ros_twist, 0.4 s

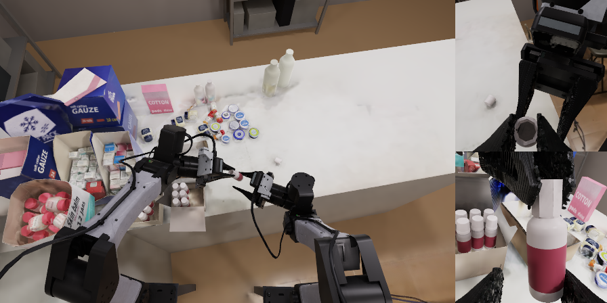R 318 -49 141, 38 91 -15, 91 -35 23, 43. L 322 -21 200, 2 -94 -33, -99 3 -15, 17. Camera 52 -23 878, 44 1 -90, 3 -100 0

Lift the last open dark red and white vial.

right_twist: {linear: {x: 0.001, y: -0.001, z: -0.001}, angular: {x: -0.01, y: 0.00, z: 0.00}}
right_gripper: {position: 0.035}
left_twist: {linear: {x: 0.000, y: 0.000, z: -0.001}, angular: {x: 0.00, y: 0.01, z: 0.00}}
left_gripper: {position: 0.013}
